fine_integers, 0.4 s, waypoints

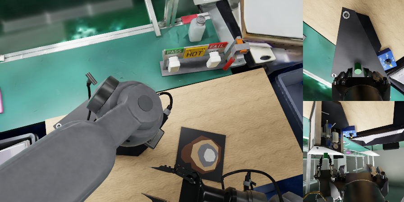R 314 111 268, 0 97 -26, -100 0 0, 59. L 461 276 219, 14 39 -91, -94 33 0, 31. Camera 363 114 768, 28 7 -96, 23 -97 0
31399,11077,26806,-13998,13975,10724,5912,46120,27590,21916,-16035,22651,3435,3088

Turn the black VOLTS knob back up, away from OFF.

31429,11096,26863,-14005,13969,10736,5970,45901,27310,23093,-15906,22657,3463,3442
